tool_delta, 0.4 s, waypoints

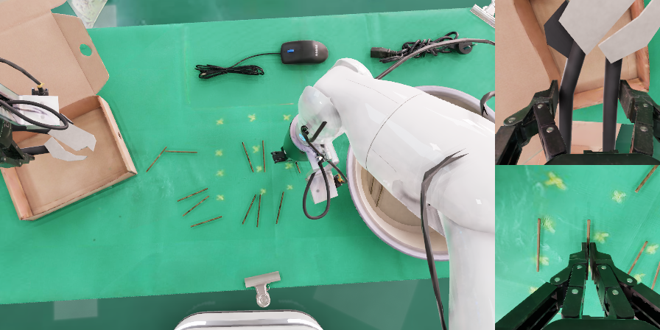R 100 929 166, -1 100 -1, -94 -1 -35, 4. L -395 776 171, -4 100 2, 14 2 -99, 64. Camera 953, 0 99 16, 100 0 0

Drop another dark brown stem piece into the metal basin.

R525440387504497488496 L500500500500500500459
